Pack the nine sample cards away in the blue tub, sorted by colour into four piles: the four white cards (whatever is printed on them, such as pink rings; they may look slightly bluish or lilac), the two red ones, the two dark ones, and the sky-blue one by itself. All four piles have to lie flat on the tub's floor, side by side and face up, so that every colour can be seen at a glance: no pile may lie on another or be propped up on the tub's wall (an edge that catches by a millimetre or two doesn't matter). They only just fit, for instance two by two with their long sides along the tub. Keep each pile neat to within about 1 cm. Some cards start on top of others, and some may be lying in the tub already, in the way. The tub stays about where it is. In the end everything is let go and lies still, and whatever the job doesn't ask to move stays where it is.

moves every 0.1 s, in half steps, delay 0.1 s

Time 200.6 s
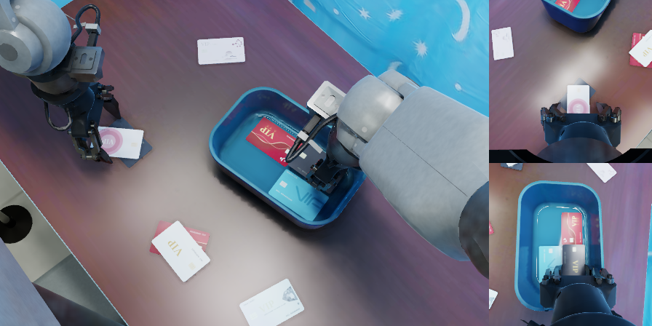C567 R534706333493598519562489578053e547563256 L446708348517598497490499401084e412561395

R501504501 L501506501
L503504500
R500502500500500500514 L503502497500500500461
R501502499500500500508 L501502499500500500461
R501502499500500500505 L501500499500500500472
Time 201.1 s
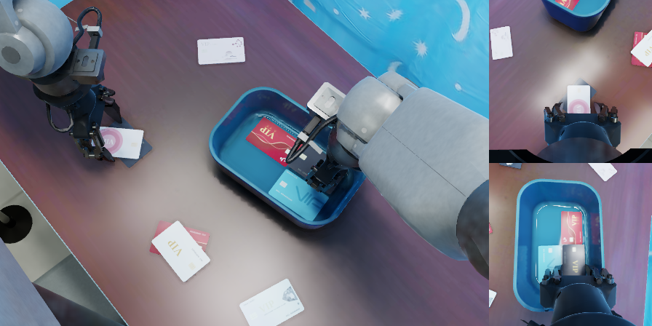C567 R535707333493598519562490578058e547563256 L446709348517598498490500401064e413562395

R503500500 L500500497500500500490
L498500496499500501493
L497500497499500501493
L499500499500502500493
R500478500 L500476500
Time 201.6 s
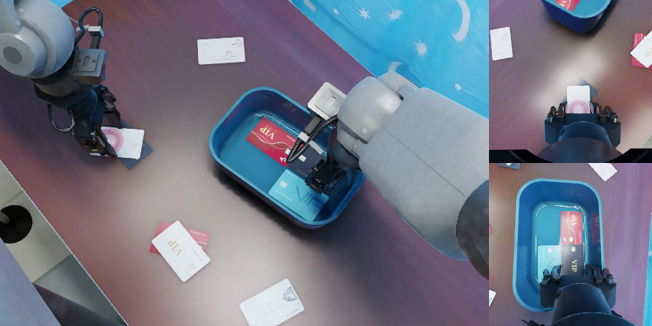C567 R535707333493598519562489578061e547562256 L447709348517598498490499401053e413561394

R500454500 L499454501
R501412501 L527436494499506499490e477452499
R500382503 L549430487497514500490e494450495
R474398490501504501500 L578434484497520497490
R447428475500506500500 L587446483497522497490
